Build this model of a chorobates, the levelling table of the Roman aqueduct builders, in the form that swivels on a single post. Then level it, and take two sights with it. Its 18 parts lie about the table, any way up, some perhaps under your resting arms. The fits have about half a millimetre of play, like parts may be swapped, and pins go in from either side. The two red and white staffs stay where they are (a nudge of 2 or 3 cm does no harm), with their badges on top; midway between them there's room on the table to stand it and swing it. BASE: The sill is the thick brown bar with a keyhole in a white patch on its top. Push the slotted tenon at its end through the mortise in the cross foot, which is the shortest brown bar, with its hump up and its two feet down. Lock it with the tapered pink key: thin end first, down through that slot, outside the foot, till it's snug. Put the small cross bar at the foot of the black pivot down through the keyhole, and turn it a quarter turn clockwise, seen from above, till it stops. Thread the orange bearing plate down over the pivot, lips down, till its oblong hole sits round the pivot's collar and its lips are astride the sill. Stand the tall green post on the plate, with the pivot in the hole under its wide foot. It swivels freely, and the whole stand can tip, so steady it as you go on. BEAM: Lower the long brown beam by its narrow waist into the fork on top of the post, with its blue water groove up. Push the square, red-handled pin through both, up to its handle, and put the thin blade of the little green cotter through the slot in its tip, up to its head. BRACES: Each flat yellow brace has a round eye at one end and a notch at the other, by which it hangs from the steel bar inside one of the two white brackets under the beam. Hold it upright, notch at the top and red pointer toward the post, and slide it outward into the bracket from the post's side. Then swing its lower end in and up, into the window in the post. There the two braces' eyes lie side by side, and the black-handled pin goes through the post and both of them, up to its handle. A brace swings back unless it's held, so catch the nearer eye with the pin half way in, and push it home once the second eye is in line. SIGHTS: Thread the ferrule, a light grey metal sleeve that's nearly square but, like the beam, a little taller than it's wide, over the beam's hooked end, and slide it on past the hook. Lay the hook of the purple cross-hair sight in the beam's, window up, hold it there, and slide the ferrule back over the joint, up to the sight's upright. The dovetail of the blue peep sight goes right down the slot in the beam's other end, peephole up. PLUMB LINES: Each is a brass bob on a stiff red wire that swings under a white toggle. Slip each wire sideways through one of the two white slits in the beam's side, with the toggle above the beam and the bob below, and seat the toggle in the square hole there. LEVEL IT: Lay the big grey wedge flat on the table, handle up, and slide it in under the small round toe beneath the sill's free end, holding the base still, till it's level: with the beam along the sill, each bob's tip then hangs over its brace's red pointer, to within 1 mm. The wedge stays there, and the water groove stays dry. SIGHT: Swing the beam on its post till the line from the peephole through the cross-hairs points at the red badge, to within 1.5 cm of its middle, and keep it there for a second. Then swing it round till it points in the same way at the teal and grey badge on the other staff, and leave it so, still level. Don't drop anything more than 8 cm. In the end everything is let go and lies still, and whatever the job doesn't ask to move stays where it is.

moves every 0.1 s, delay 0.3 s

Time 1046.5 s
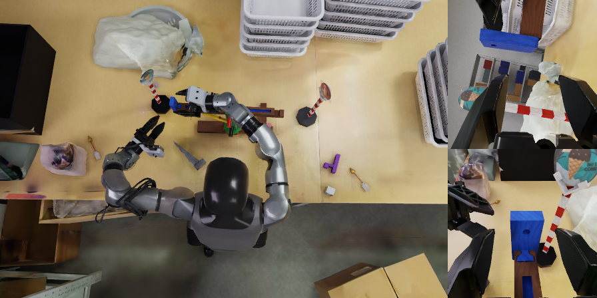C578 R463772354405531509510500600056e537757314 L451784343563502577517597484046e428752279

R498497499
R498497498
R498497498
R505495497
R513493498
R523490494
R529489490501497500500
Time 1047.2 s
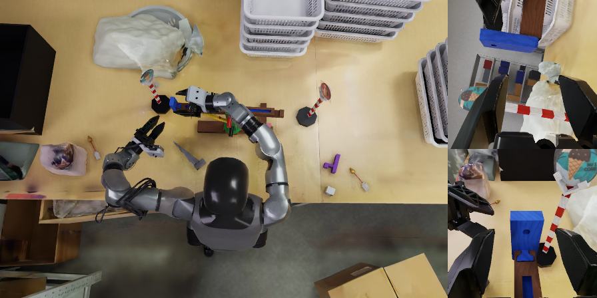C578 R463772354405531509510500600056e538757314 L451784343563502577517597484046e428752279

R529492482503494498500
R524497475504490495500
R528501467506487493500
R537504465508486490500
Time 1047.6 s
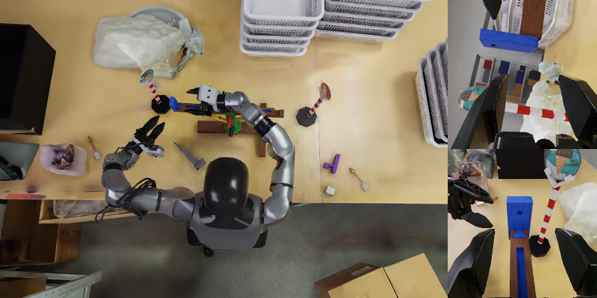C578 R473769354406532511511498599056e548756314 L451784343563502577517597484046e428752279

R546509461510483487500
R549512459511481486500
R555515463512481486500
R555519464512480485500
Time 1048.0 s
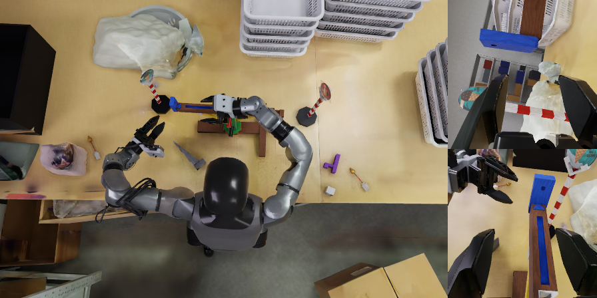C578 R486769345408540502498492600056e561754310 L451784343563502577517597484046e428752279

R555522468513480484500
R557524472514480484500
R558527476514481484500
R558530478513481484500
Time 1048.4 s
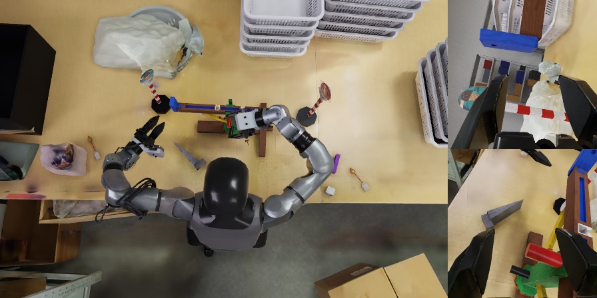C578 R507775333418556489475482595056e575752300 L451784343563502577517597484046e428752279

R558531480513482483500
R560532482513483483500
R560533483513484483500
R560534483513484484500
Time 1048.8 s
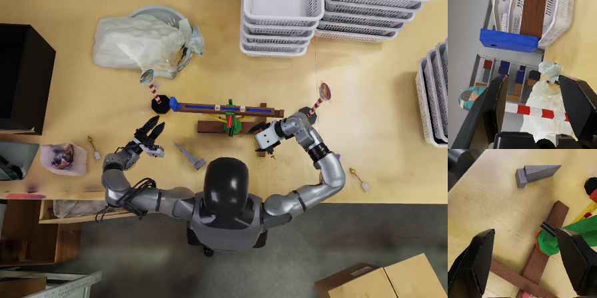C578 R528785324434573483452476584056e583752290 L451784343563502577517597484046e428752279

R560535482512485484500e505494483
R560535481511485484500e503493485
R555533480508487485500
R549531478506490487500
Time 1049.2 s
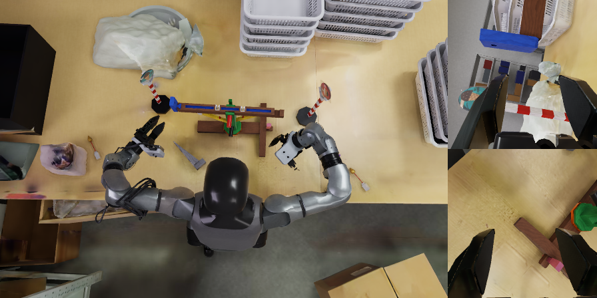C578 R549797317452586484433476570056e586752282 L451784343563502577517597484046e428752279

R545527479505492488500
R543524480505492488500
R541521481505492489500
R541520480505493489500
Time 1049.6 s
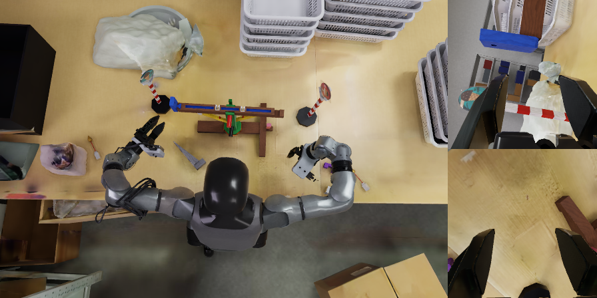C578 R567807311468594489421480557056e587750278 L451784343563502577517597484046e428752279

R541519479504493489500
R540519478504493489500
R540518477504493489500
R543519475504494488500
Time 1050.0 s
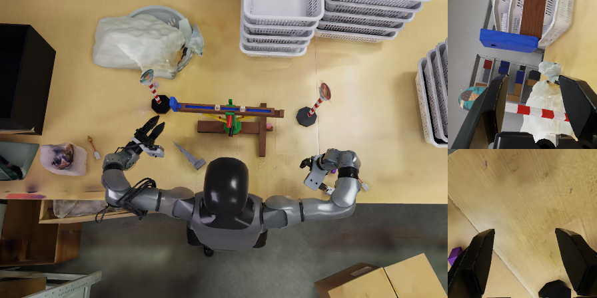C578 R580815304480598493414486549056e588749273 L451784343563502577517597484046e428752279

R537516477503494490500
R531514478502496492500
R525509481501497494500
R522508482500498494500
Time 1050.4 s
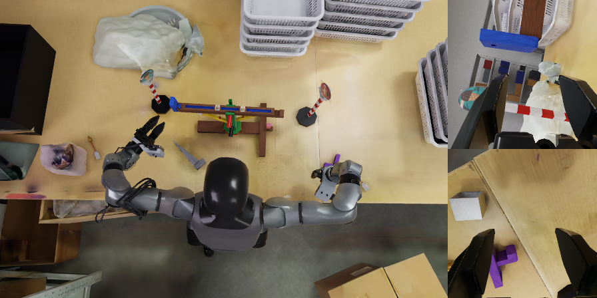C578 R592821297490599498410492542056e587746269 L451784343563502577517597484046e428752279

R518506484499499495500
R515505485498499496500
R513503487498500496500
R512502487498500496500
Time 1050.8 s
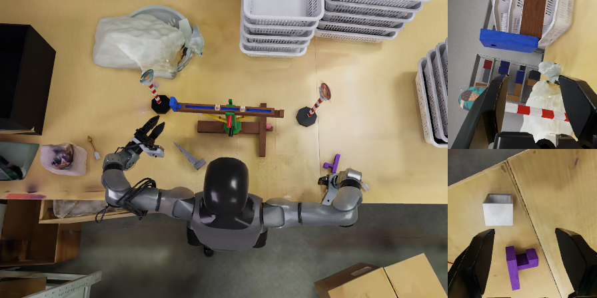C578 R599824293495600502408495538056e587744268 L451784343563502577517597484046e428752279

R510502488497501497500
R507501489497501498500
R507501489497501498500
R506501490497501498500
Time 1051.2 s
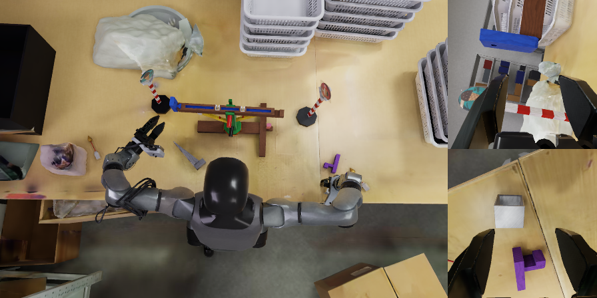C578 R601825292497600503407496537056e587744268 L451784343563502577517597484046e428752279

R507501490496501498500
R507501489496501498500
R507501490497501498500
R506501492497501498500
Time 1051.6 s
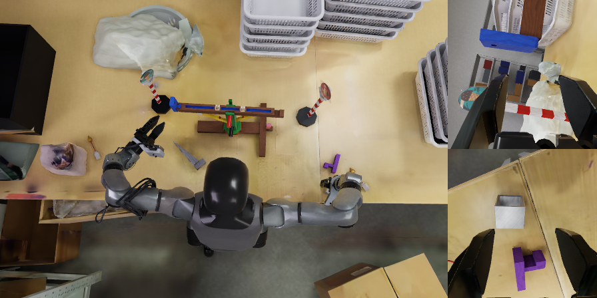C578 R601825292497600504407496537056e587744268 L451784343563502577517597484046e428752279

R506501491497501498500
R507501491497501498500
R506501491497501498500
R507501491497501498500
R506501491497501498500
R506501491497501498500
R509507488496503497500
R512514485495504497500
R514520484495505497500
R513523483495504497500
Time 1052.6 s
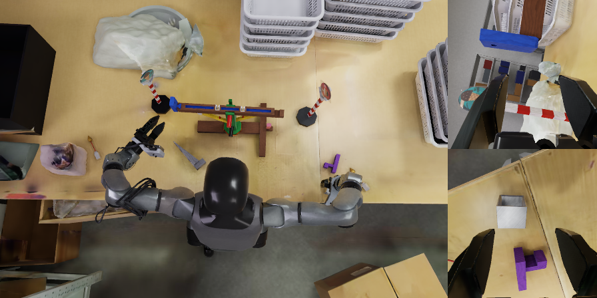C578 R601825292497600503407496537056e587745268 L451784343563502577517597484046e428752279

R512519485495503496500
R511516487496502496500
R509513488496501497500
R509512488496501497500
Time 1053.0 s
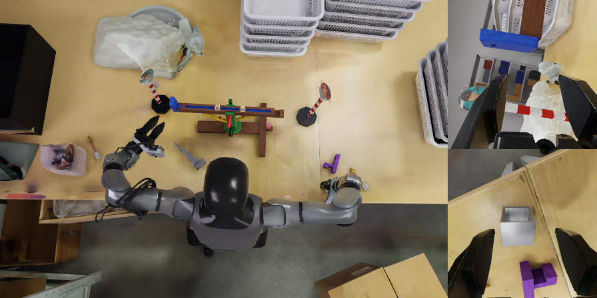C578 R602832290497600501409497541056e588749269 L451784343563502577517597484046e428752279

R508508487496501497500
R508504488496501497500
R507502488496501498500
R507501488496501498500
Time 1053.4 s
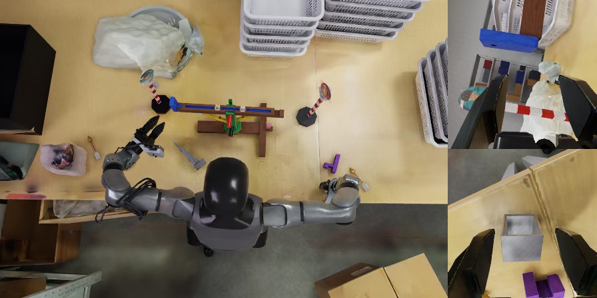C578 R603836290498600501409498541056e589752270 L451784343563502577517597484046e428752279

R506501488497500498500
R506501488497500498500
R506501488496500498500
R507501488496501498500
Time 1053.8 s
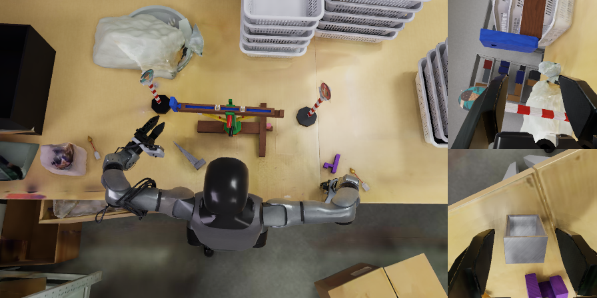C578 R603836290499600501409498541056e589753270 L451784343563502577517597484046e428752279

R507501488496501498500
R506501488496501498500
R506501489496501498500
R506501489496501498500
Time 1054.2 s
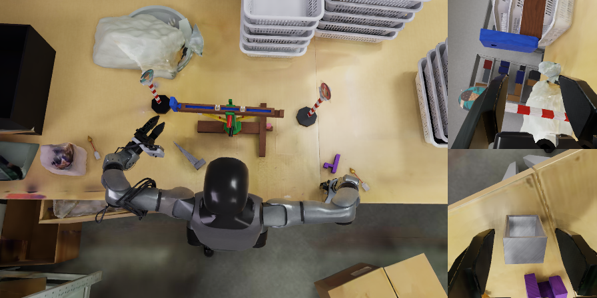C578 R603836290499600501409498541056e589753270 L451784343563502577517597484046e428752279

R506501489497501498500
R506502489497501498500
R505502489497501498500
R506501488496501498500
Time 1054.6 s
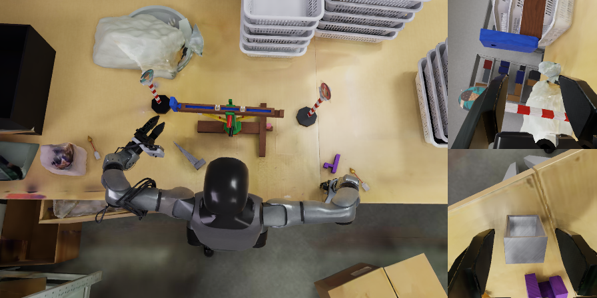C578 R603836290499600501409498541056e589753270 L451784343563502577517597484046e428752279

R505501488496500499500
R506501488496501498500
R506501489497501498500
R506501489497501498460
R506501489497501498460
R507501488496501498460
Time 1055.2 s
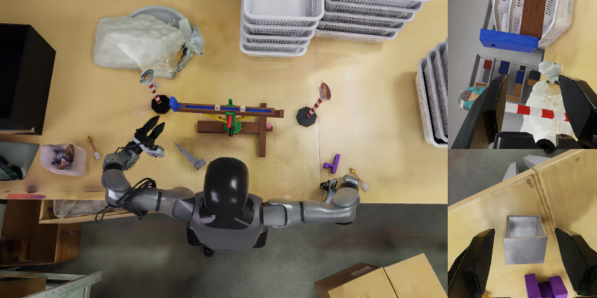C578 R603836290498600501409498541056e589753270 L451784343563502577517597484046e428752279

R506501488496501498471
R507501488496501498471
R506501489497501498471
R506501489497501498490
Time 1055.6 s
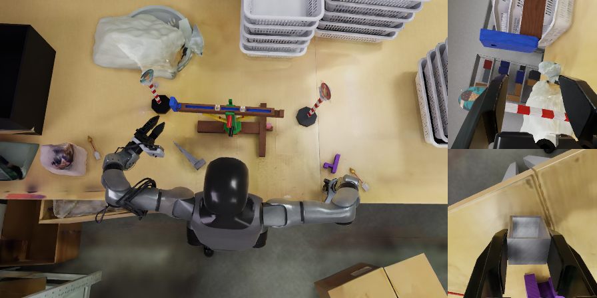C578 R603836290498600501409498541030e589753270 L451784343563502577517597484046e428752279

R506502489497501498490
R506501488496501498490
R506501488496501498490
R506501488496501498490
R506501489497500498490
R506501489496500498490
R506501489496501498490
R506501488496501498490
R506502488496501498490
R506502489497501498490
R506502489497501498490
R506501489497501498490
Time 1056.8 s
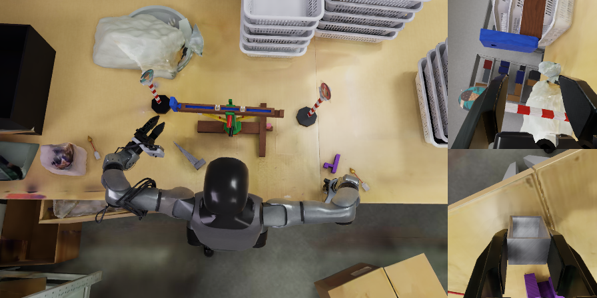C578 R603836290498600501409498541030e589752270 L451784343563502577517597484046e428752279

R506501488496501498490
R506501488496501498490
R506494488496501498490 L507503501500501499500
R506486489497501498490 L514507501500501498500
R503479491497502498490 L526513502501503495500
R498477494497504499490 L533517503501504493500
R490481501497508500490 L545519502502505491500
R483486504497511500490 L553520500502505491500
R475486511498516500490 L562517496502506489500
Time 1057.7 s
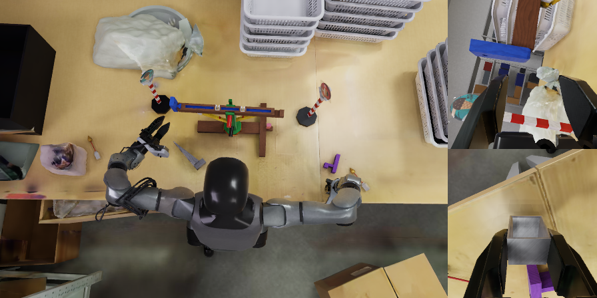C578 R604831290500600500409500541030e588749269 L457787344565499576520597484046e428754281

R471484516498519499490 L566515494502506489500
R469482520498521499490 L568508491503506488500e509542512
R469482522498522500490 L568503489503505488500e514547510
R469480526499523500490 L568491489505505487500
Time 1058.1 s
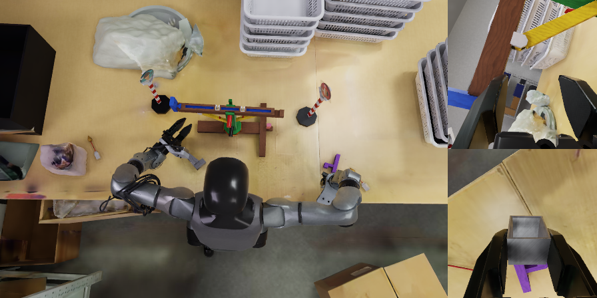C578 R597825295501600500415500553030e587745268 L476794344568489572532593484046e429764287

R470479527499524500490 L570483489506505487500
R468476532500525500490 L562483487504505489500
R469473535500526500490 L555482487503504489500
R474473533500524500490 L543483489502504491500e526527503
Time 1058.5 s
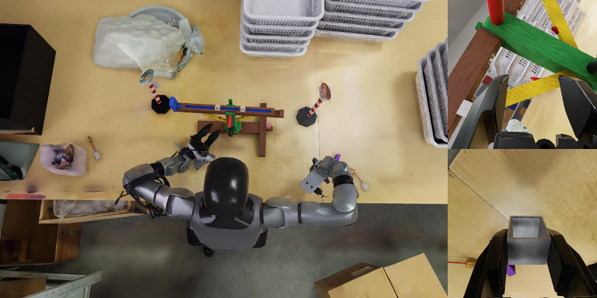C578 R586818305502600500430501572030e587744269 L500796340570477568546587482046e435780291

R480476528499522499490 L535482490501503492500e524523501
R487478525499520499490 L524482494502502494500
R488478525499518499490 L521482495502502494500
R492478523499517499490 L517485495502502495500
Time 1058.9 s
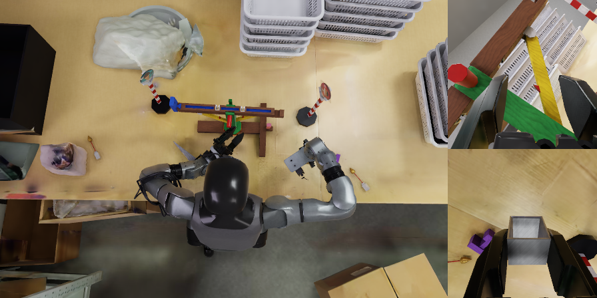C578 R574808318503600502452500587030e587748274 L519792337569468565556580480046e445791295

R493479522500516498490e491497524 L515487495502503496500
R497479521500515498490e489486522 L510489496502502497500
R498483517498515498490 L508491496502502497500
R496484518496516499490 L506492496502501498500
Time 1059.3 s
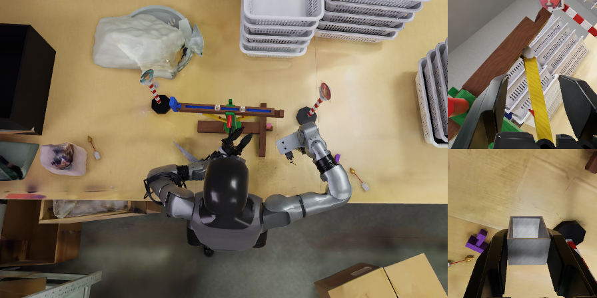C578 R568800328503600502469499595030e586752283 L525789336568464564560577479046e450795295

R495479523496518499490 L505493496502501498500
R497476524497518499490 L504493496502502499500
R501478522496518499490 L504492495502502498500
R501483518497515499490 L504493496502502498500
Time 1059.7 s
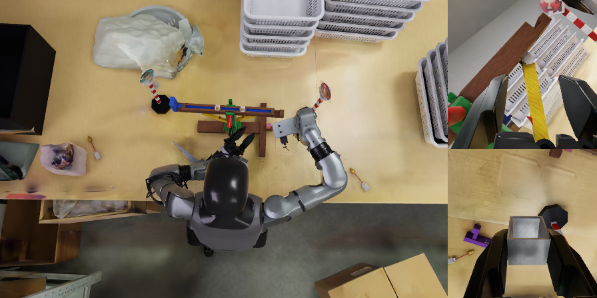C578 R565790338506600505483496599030e580745291 L526788336568464564561576479046e451796296

R500486515498512499490 L504492495502502498500
R498494507498508499490 L504492495502502498500
R493498504499504499490 L504492495502502498500
R492501502 L504492496502502498500
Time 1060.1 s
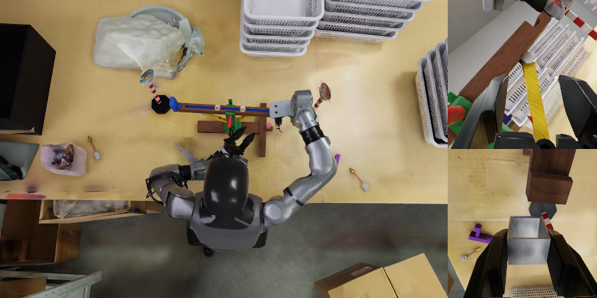C578 R562781346507600502500498600030e570736299 L527788336568464564561577479046e451796296

R492500502e490491502 L504492496502502498500
R495499502e492491500 L503494496502502498500
L503494496
R503502500 L503495497
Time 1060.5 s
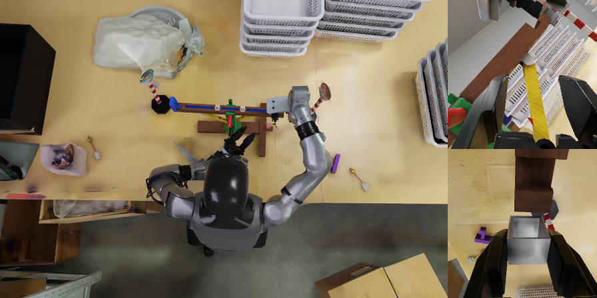C578 R560780347507600500505500600030e566734301 L527788336568463564561576479046e451796296

R502500501 L503495497
R501499502 L503495497
R501499502 L502495497
R501499502 L502496498
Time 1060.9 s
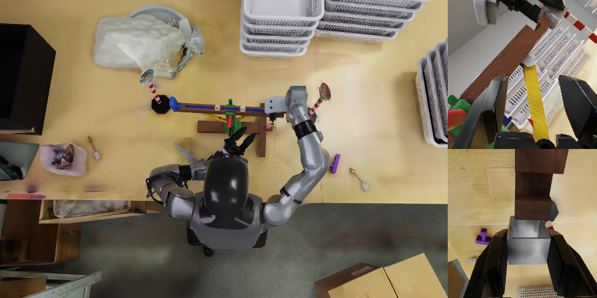C578 R559780347508600499506500600030e565732301 L527787335568463563561576479046e451796296

R502499501 L502495498
R502498501 L502495497
R501498501 L502496498
R501498501 L502496498
R501499501 L502496498
R501498502 L502496498
R500498502 L502496498
R499497502502502499490 L502496498
R497497502502502499490 L502497498
R496497502501502499490 L501498499
R497497503
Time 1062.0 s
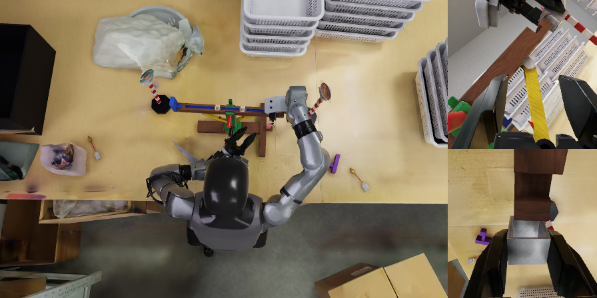C578 R559780347508600500506500600030e564732301 L527787335568462563562576479046e451796296

R499497503e492493500
R501497502e494493499
R502498501
R503500501
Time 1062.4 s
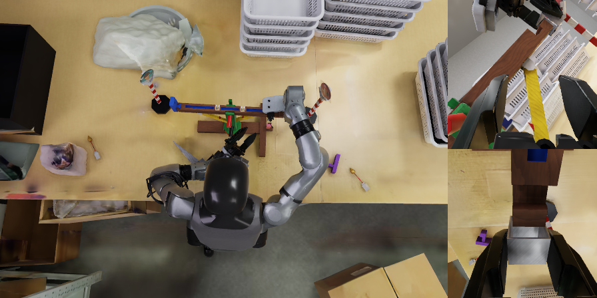C578 R557780347508600500507499600030e563732301 L527787335568461562562576479046e452796296

R502499502
R502498502
R502498502
R502499502
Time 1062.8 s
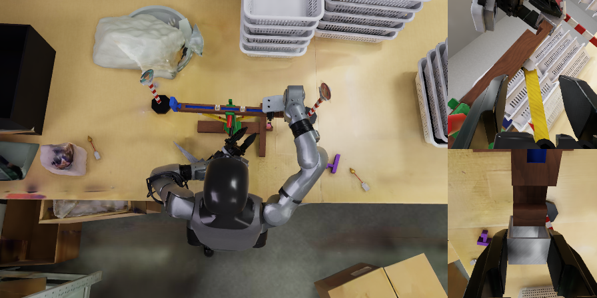C578 R557780347508600500508500600030e562730301 L527786335568461562562576479046e452796296

R502499501
R502499501
R502499501
R502498502
R502498502
R500498502
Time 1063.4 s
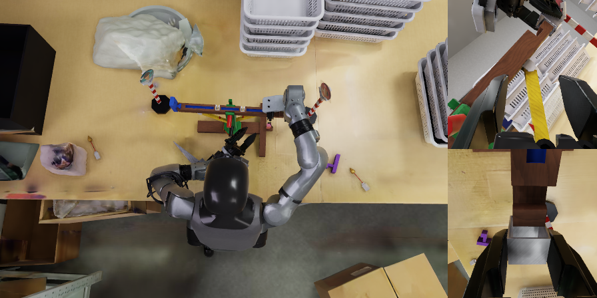C578 R557780347508600500507500600030e562730301 L528786335568461562562576479046e452796296

R498499501
R498499501
R497499501
R496499502
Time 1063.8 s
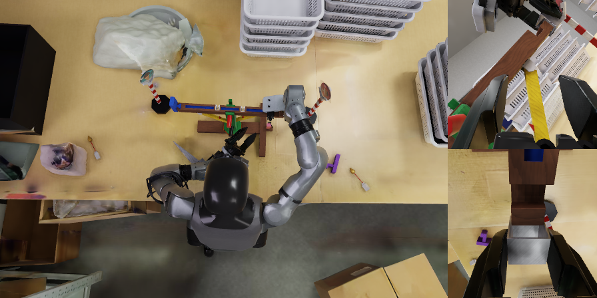C578 R557780348508600500508499600030e562730301 L528786335568461562562576479046e452796296

R497499502e493494500
R497499502e492493499
R498500501
hold
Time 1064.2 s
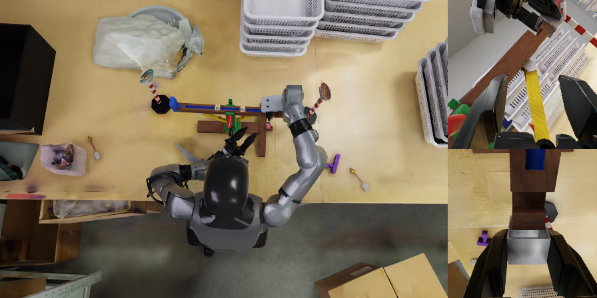C578 R556780348508600500508499600030e561730301 L528786335568461562562576479046e452796296

hold
R501498501
R501498501
R501499501
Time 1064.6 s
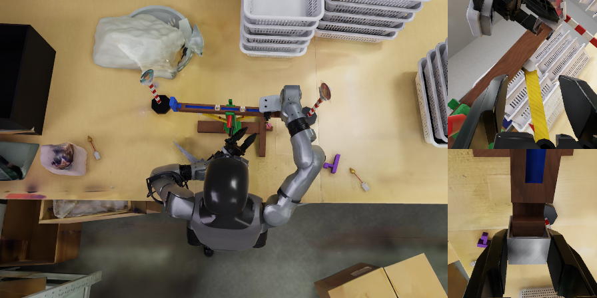C578 R555780347508600500507500600030e559728301 L528786335568461562562576479046e452796296

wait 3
R500499501
R498499501
R496499501
R496499501
R497499501
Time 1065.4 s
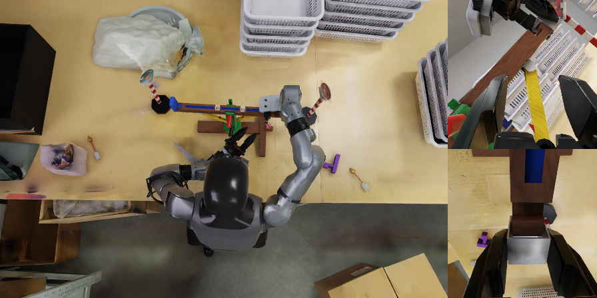C578 R555780348508600500507499600030e559728301 L528786335568461562562576479046e452796296

R498499501
hold
hold
hold
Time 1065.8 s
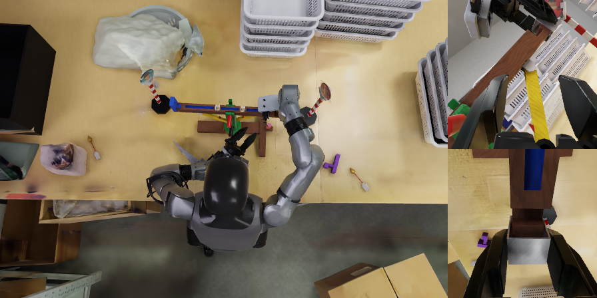C578 R554780348509600500508500600030e558728302 L528786335568461562562576479046e452796296

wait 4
R498500500500501500509
R496499500
R495499500
R495499500
R494499500499500501500
R494499500
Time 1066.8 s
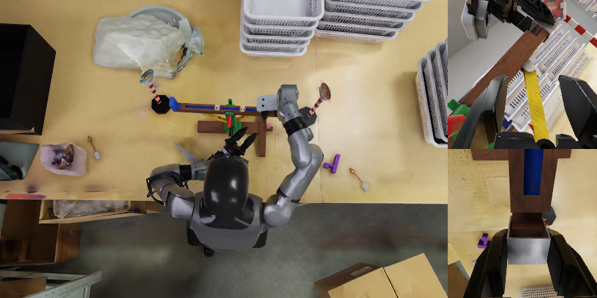C578 R553780348509600500508499600030e558728302 L528786335568461562562576479046e452796296

R496500500
R497501499
R497501500
R496501500e493497501
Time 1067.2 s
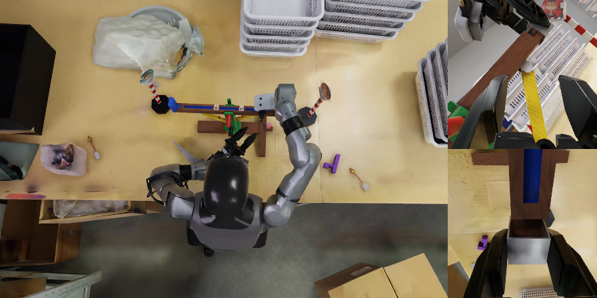C578 R551779349508600501508499600030e556728302 L528786335568461562562576479046e452796296

R497501500e493497500
R498502499
R499503499
R498502500
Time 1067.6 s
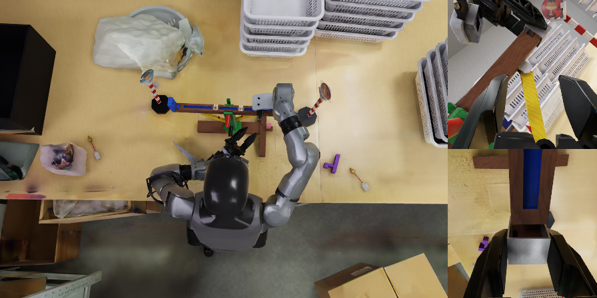C578 R549779349508600500508499600030e555728303 L528786335568461562562576479046e452796296

R498501500
R498501500
R498501500
R497501500
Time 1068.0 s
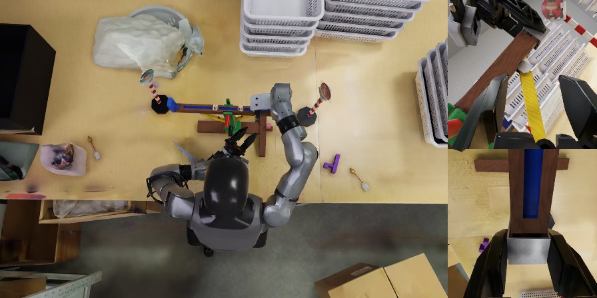C578 R547779348508600500508500600030e554727303 L528786335568461562562576479046e452796296

R497501500
hold
hold
hold
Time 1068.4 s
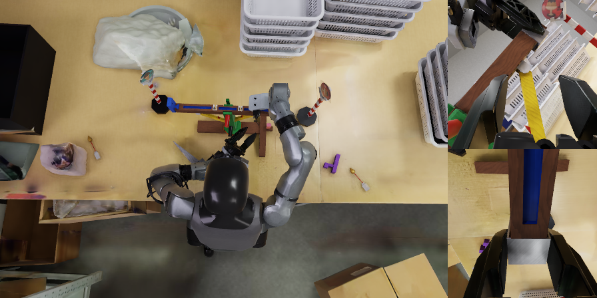C578 R546780349508600500508500600030e553727303 L528786335568461562562576479046e452796296

hold
R498501500
R497501500
R497501500
R496501500
